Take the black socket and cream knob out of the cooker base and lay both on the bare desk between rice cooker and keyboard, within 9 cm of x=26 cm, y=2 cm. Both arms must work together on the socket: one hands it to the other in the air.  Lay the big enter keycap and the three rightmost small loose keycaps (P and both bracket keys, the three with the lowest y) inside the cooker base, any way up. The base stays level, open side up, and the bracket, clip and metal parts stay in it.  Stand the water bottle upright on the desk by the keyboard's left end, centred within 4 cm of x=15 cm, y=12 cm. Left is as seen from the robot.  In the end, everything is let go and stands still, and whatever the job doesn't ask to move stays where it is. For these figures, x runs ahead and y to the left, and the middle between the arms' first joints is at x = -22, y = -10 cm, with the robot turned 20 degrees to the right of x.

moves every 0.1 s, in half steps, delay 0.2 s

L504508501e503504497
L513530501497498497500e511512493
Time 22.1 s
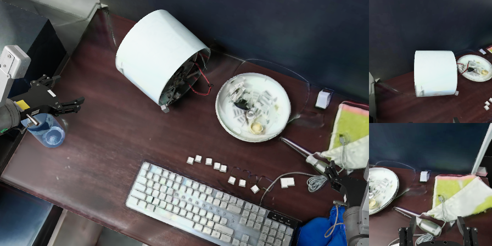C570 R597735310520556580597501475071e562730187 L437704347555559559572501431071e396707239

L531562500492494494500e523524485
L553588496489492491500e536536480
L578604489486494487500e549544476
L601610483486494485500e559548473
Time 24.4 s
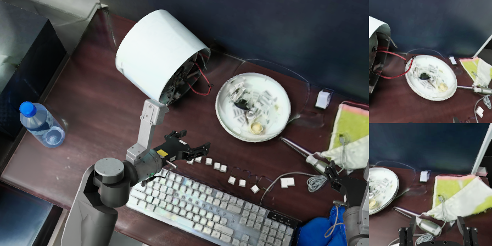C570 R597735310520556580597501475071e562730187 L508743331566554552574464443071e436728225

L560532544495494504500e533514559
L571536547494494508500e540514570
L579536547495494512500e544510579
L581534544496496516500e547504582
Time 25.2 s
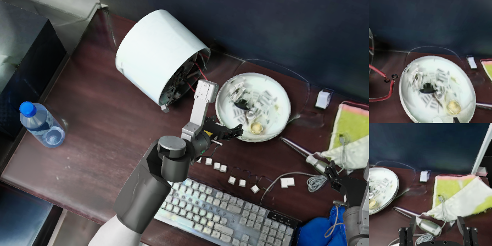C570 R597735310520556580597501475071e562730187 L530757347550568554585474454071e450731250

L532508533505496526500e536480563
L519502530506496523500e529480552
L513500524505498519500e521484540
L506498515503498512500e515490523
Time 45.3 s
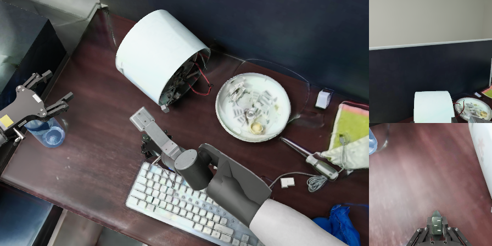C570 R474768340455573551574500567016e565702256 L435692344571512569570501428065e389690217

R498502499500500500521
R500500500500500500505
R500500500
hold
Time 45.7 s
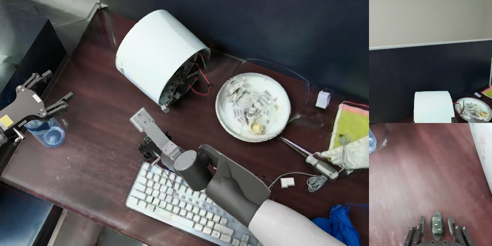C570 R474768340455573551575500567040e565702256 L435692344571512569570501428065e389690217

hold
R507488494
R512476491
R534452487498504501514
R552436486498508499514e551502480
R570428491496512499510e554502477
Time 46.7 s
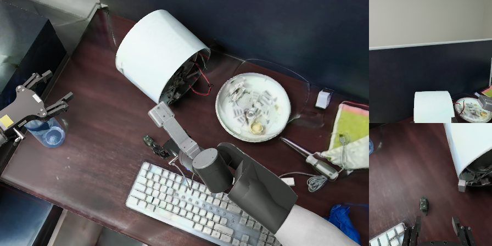C570 R489753335461577550580501560054e577701252 L435692344571512569570501428065e389690217

R540466503498508499500e529476500
R519486501e520478505
R512492505
hold
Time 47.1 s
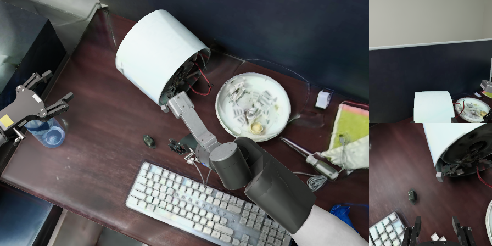C570 R499745335466580550584503554054e582700251 L435692344571512569570501428065e389690217

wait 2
R528514505496504499500e512490499
R596548517485518492500e535470499
R685574532477536484500e557446495
R743570541474548482500e568432490
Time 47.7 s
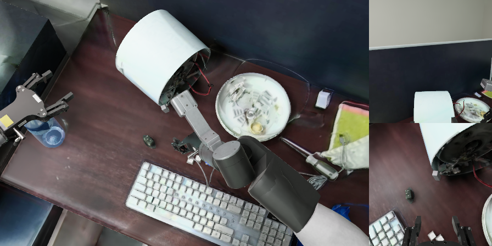C570 R503747335467581548585503552054e585696251 L435692344571512569570501428065e389690217

R744544537479550485500e563432487
R679518526489536489500e542452488
R582502513496516495500e517478495
R518500504
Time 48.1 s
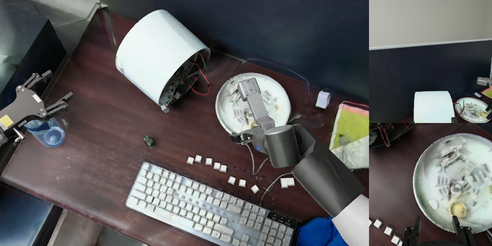C570 R544759341489591540597502524054e596686249 L435692344571512569570501428065e389690217

hold
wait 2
R499508504
R500516506
R497532513
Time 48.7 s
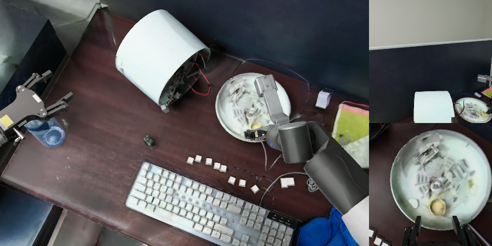C570 R551759342491591540598501520054e597684249 L435692344571512569570501428065e389690217

R496546516
R495546514
R495538512e479502516
R496524509e487496512
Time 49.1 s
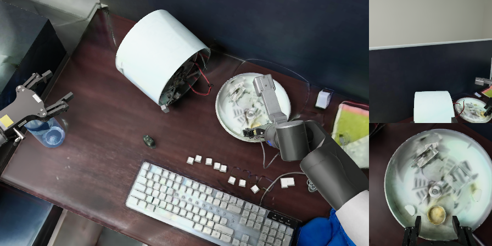C570 R551765345491591540598501520054e595685251 L435692344571512569570501428065e389690217

R500512506
R499504504501500498460
R498502501501500498460
R498500499500498500460
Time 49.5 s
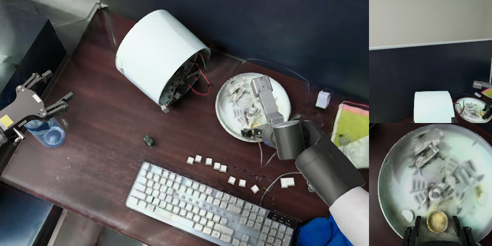C570 R550769347492591540598501520048e592685253 L435692344571512569570501428065e389690217

R498502499500498500466
R500502500500500500466
R502502499500500500466
R499490496
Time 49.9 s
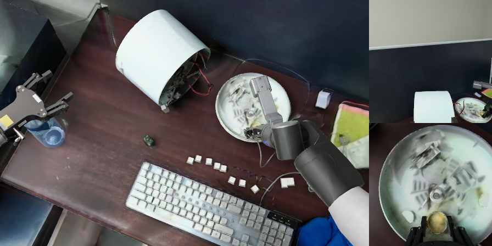C570 R550769347491591540598500520035e592685253 L435692344571512569570501428065e389690217

R494480493
R489456491
R485440490
R488444493
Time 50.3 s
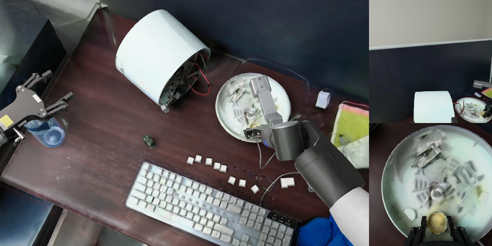C570 R549767346492591540598500520035e593685252 L435692344571512569570501428065e389690217

R491460496
R497480497
R498490501e503486503
R500498500e501488504
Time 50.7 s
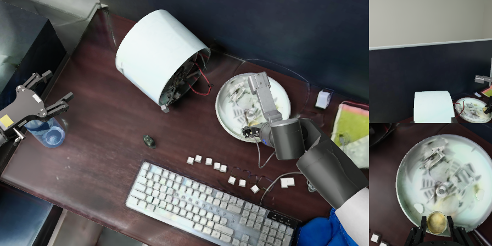C570 R547759344491591540598500520035e595682251 L435692344571512569570501428065e389690217

R502498501
hold
hold
hold
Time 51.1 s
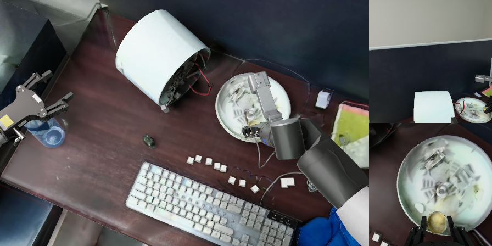C570 R547758344491591540598500520035e595681252 L435692344571512569570501428065e389690217

R485498498500496500490
R470498496500492500490
R444500492502486501490
R427500491504482501490
R426502489504484501490
R426504487502484501490
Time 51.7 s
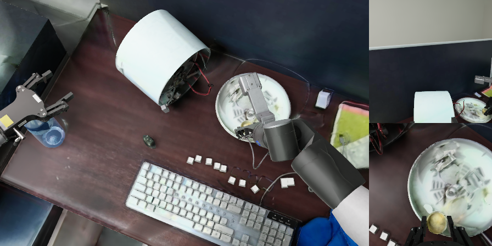C570 R540757343489591541596500526035e594681253 L435692344571512569570501428065e389690217

R426504487502482501490e478496518
R420504489503480503490e474496519
R451500495502488501490
R453504494502490501490
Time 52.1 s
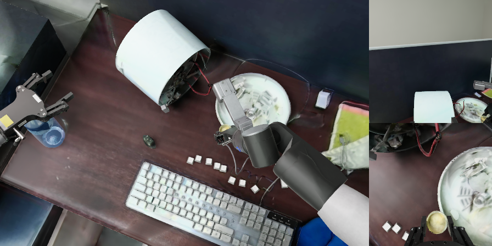C570 R526758341482590541593501538035e590681256 L435692344571512569570501428065e389690217

R440510494504486501490
R420514489502482501490
R450510491500490500490
R450510493502492501490
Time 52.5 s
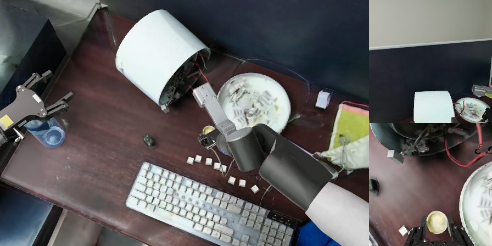C570 R514759340478588541589501546035e586682258 L435692344571512569570501428065e389690217

R440514494502488501490
R422518486502484501490
R425522491502486501490
R427530491502486501490
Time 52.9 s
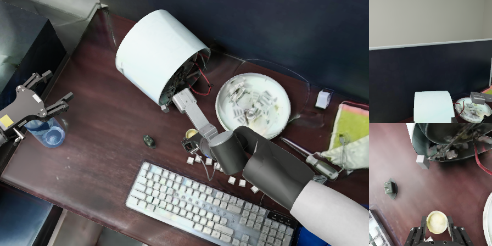C570 R503761339474587541585500553035e580683261 L435692344571512569570501428065e389690217

R448526493502492499490
R465528493
R475534499
R482530496
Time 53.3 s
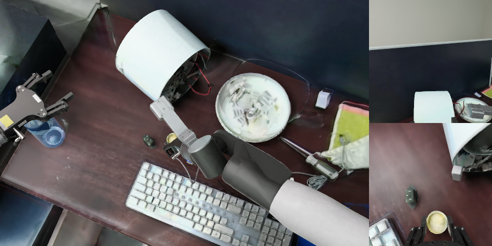C570 R491765338470587541581500559035e572685263 L435692344571512569570501428065e389690217

R491518496
R498508499500498500516
R498504499500498500516e499512496
R498502501500500500515e499510496
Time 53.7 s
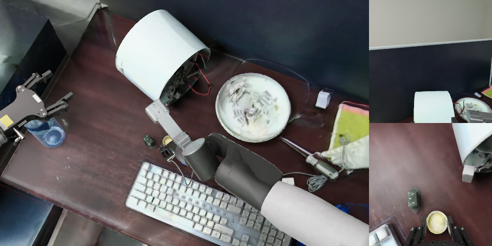C570 R489770337471587540581500559035e569687263 L435692344571512569570501428065e389690217

hold
hold
hold
hold
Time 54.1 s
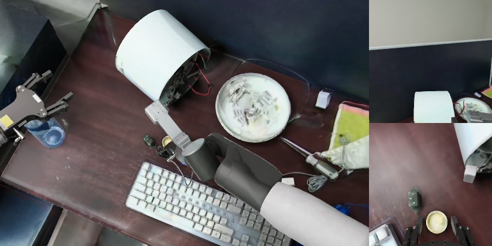C570 R489770337470587540580500560050e569688263 L435692344571512569570501428065e389690217

R502482499
R505464496
R527436493
R548418487
R551428490
R540450493
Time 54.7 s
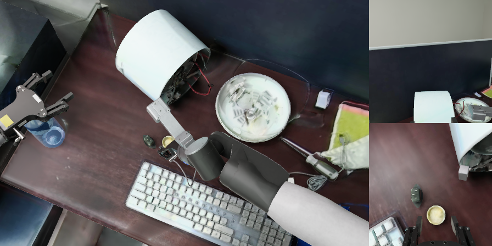C570 R492762335470587540580500559050e573686262 L435692344571512569570501428065e389690217

R522476496
R508490500
hold
hold
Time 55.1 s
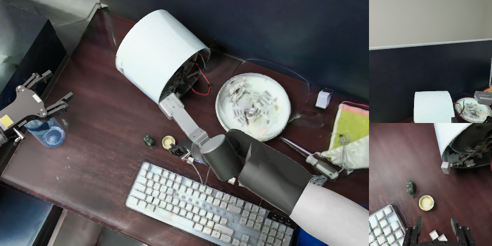C570 R498754334470587540580500559050e582682260 L435692344571512569570501428065e389690217

hold
R522504498499502498500e514492496
R578518491496508495500e542472486
R654536481492520488500e578450468
R718544461487532483500e602430447
R749542438486540485500e610420426
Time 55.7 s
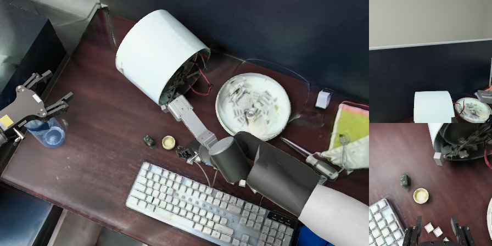C570 R507756332473588539583500556050e587678258 L435692344571512569570501428065e389690217

R749532416485546490500e606418409
R720522403484550494500e588428404
R666512409485544498500e564446414
R599506438492528500500e538468442
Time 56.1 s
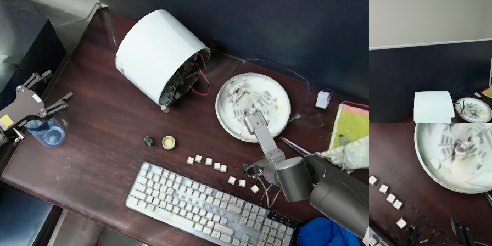C570 R552764318490594534595499530050e607665245 L435692344571512569570501428065e389690217

R541502474498512501500e516486475
R511500493
hold
hold
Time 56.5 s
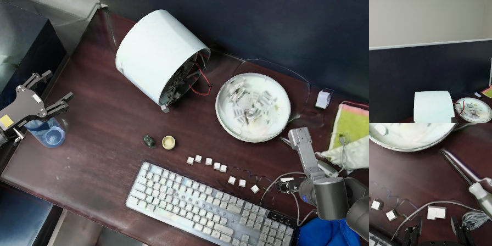C570 R570765308496595530599500513050e614659234 L435692344571512569570501428065e389690217

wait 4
R500504500
R501506502
R501512502
R499516502
R498516501
R498516501
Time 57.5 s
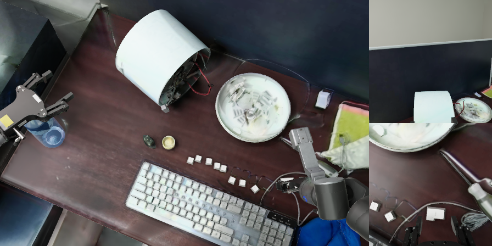C570 R570767308496595530599500513050e614659234 L435692344571512569570501428065e389690217

R498516501
R498514501
R500512500
R500512500
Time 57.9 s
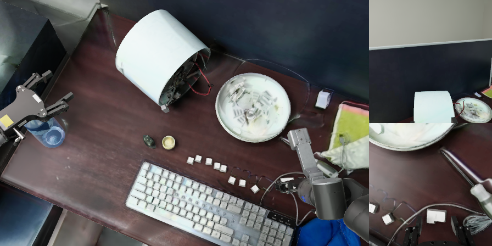C570 R570769308496595530599500513050e613660235 L435692344571512569570501428065e389690217

R499512498
R498512499
R498512499
R498510499
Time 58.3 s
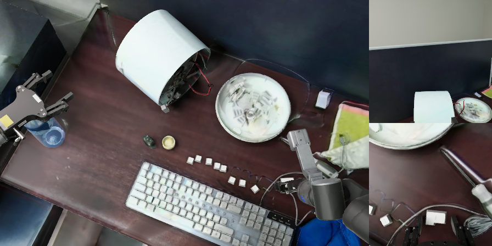C570 R570771308496595530599500513050e613661236 L435692344571512569570501428065e389690217

R499508498
R498506501
R498506501500500500493
R500500500500500500493
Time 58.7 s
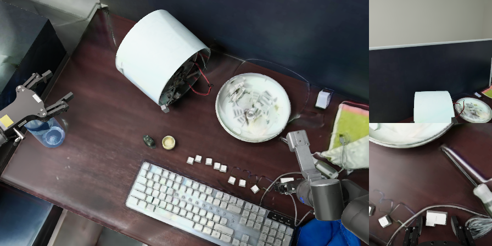C570 R570772308496595530599500513050e613662236 L435692344571512569570501428065e389690217

R500500500500500500494
hold
hold
hold
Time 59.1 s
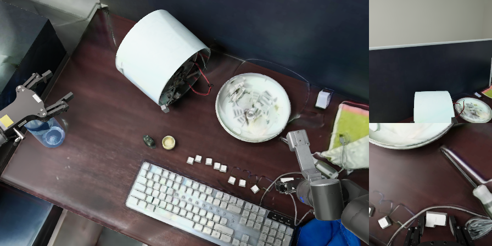C570 R570772309496595531599500513043e613662236 L435692344571512569570501428065e389690217

R500500500500500500460
R500500500500500500460
R500500500500500500466
R500500500500500500466
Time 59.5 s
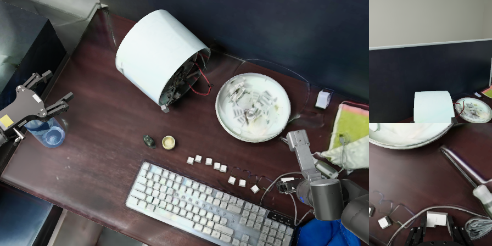C570 R570772309496595531599500513035e613662236 L435692344571512569570501428065e389690217

R500500500500500500466
R497480505
R495458512
R495444520
R495442520
R497464513
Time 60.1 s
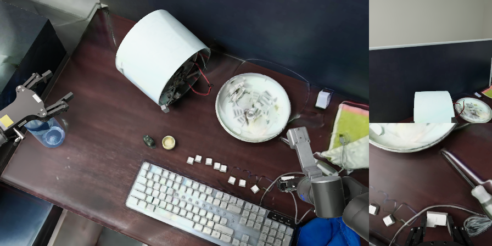C570 R569768309496595530599500513035e613660236 L435692344571512569570501428065e389690217

R498484509
hold
hold
R495494518500498500490
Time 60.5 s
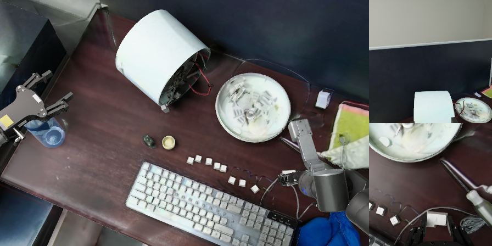C570 R569762311496595531599500513035e613657236 L435692344571512569570501428065e389690217

R487492535498496501490
R478486556498492499490
R473484568498490499490
R471482574499490498490
R482490548
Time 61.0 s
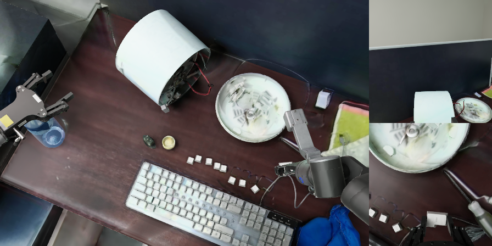C570 R566760318495596528599501516035e609657242 L435692344571512569570501428065e389690217

R482496546500494500490
R478502558496492501490
R470500572498490499490
R478502549499494498490
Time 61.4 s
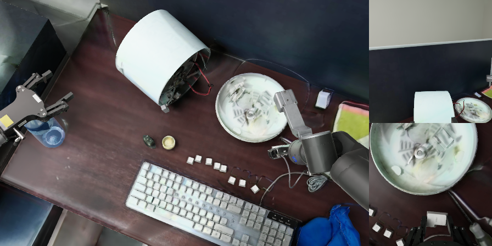C570 R562759329493596527598501521035e602657250 L435692344571512569570501428065e389690217

R477514546499494498490
R477526554498494499490
R475526552498494499490
R483538538
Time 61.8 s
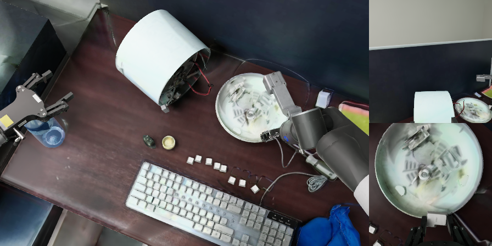C570 R558760341493596526596500526035e593660258 L435692344571512569570501428065e389690217

R489550530
R492544515
R493528506
R496512501500498500514
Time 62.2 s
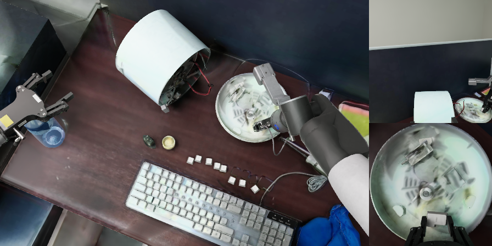C570 R555767348493597525596500528035e583665264 L435692344571512569570501428065e389690217

R498506501500498500511
R500504500500500500510
hold
hold
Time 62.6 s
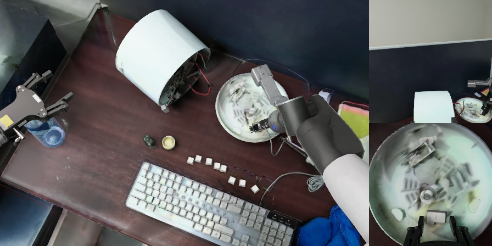C570 R555769349492597525596500529045e581667264 L435692344571512569570501428065e389690217

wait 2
R496486495
R497470490
R495442474
R495424458
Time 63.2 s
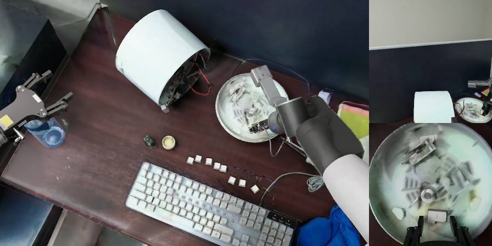C570 R554768348493597525596500528045e582666264 L435692344571512569570501428065e389690217

R493434460501498502486
R496450472501498502486
R500476485500500500491
R501488496
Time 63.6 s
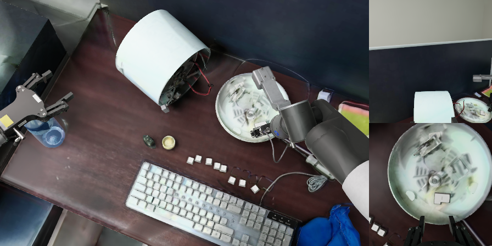C570 R553757341492597524596500528037e590659260 L435692344571512569570501428065e389690217

R500496500
R500496500
hold
R501496502
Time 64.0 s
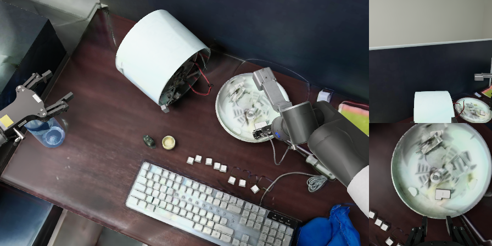C570 R553755339492597524596500528032e592657259 L435692344571512569570501428065e389690217

R501496502
R501496502
R501496502
R501496502
R501496502
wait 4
R500508484499496498500e507502496
R495528443495486495500e522508484
R488550395490474494500e540516471
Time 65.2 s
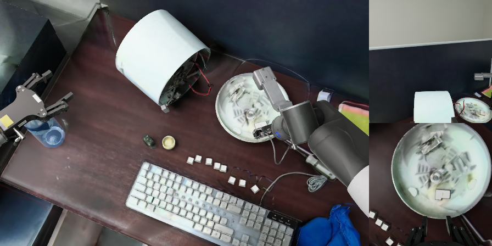C570 R553755339493597524596500529032e593657258 L435692344571512569570501428065e389690217

R478560359486466495500e551522459
R471552348487464499500e551522453
R469536365492468500500e544518457
R479522408494480502500e529512469
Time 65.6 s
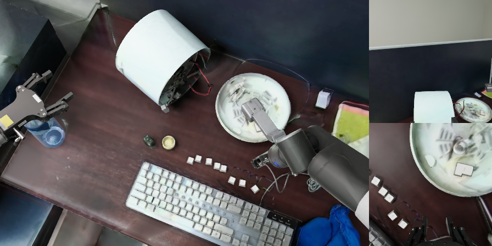C570 R551763319493598518588498547032e599659253 L435692344571512569570501428065e389690217

R488510458496492501500e513506486
R496506486
R498504494
R496502495
